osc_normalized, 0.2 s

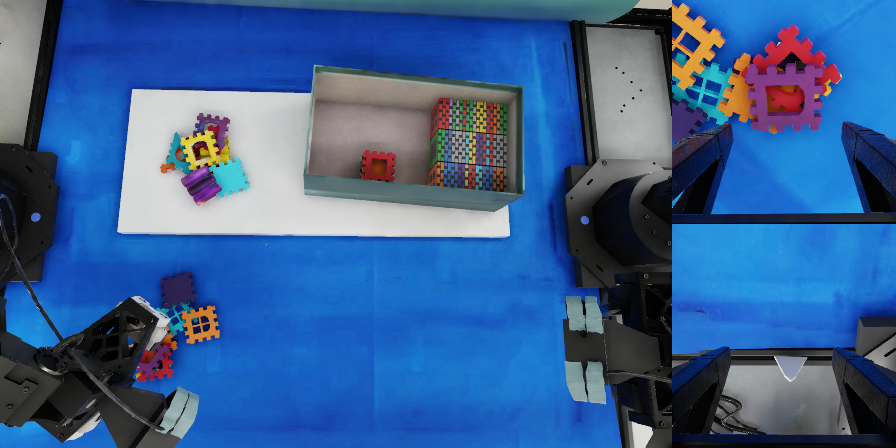R -162 -345 125, 0 -2 -100, 100 -1 0, 58. L -187 230 64, 1 -2 -100, -82 57 -2, 61. Camera -130 10 655, 20 -5 -98, 1 -100 6

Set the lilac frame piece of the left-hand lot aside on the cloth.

[0.000, 0.000, 0.000, 0.000, 0.000, 0.000, -0.89, 0.010, 0.007, -0.107, 0.009, 0.003, 0.004, -0.99]
